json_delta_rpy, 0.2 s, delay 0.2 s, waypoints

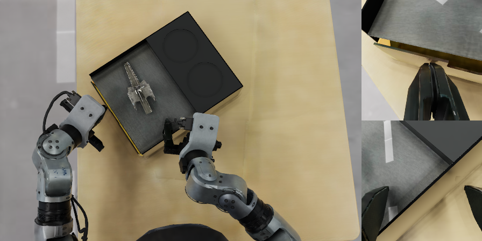R 288 -21 59, 75 9 -66, -18 -92 -34, 77. L 344 156 46, 58 -49 -65, -72 -68 -12, 0. Camera 149 5 859, 19 -2 -98, -10 -99 0

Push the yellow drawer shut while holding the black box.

{"right": {"position": {"x": 0.2, "y": -0.4, "z": 0.0}, "rotation": {"roll": 0.0, "pitch": 0.1, "yaw": 0.1}}, "left": {"position": {"x": 2.4, "y": -8.9, "z": 1.1}, "rotation": {"roll": -0.3, "pitch": -0.1, "yaw": -1.0}}}
